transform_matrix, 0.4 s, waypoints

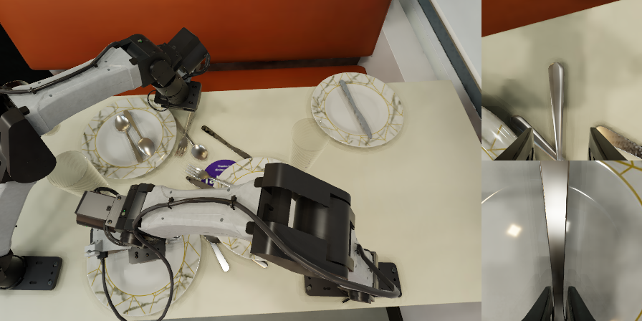R 63 74 44, -4 27 -96, 97 23 3, 12. L 414 15 73, 33 -5 -94, -17 -99 -1, 38. Camera -47 -145 688, 44 2 -90, 2 -100 -2
right matrix: -0.227 0.973 -0.038 0.063 0.934 0.229 0.274 0.074 0.276 0.026 -0.961 0.044; gripper: 0.012
left matrix: 0.928 -0.172 0.332 0.414 -0.163 -0.985 -0.053 0.015 0.336 -0.005 -0.942 0.073; gripper: 0.038

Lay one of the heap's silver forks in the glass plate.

right matrix: -0.249 0.966 -0.063 0.054 0.939 0.257 0.230 0.063 0.239 -0.002 -0.971 0.031; gripper: 0.000
left matrix: 0.928 -0.170 0.332 0.414 -0.162 -0.985 -0.051 0.015 0.336 -0.007 -0.942 0.073
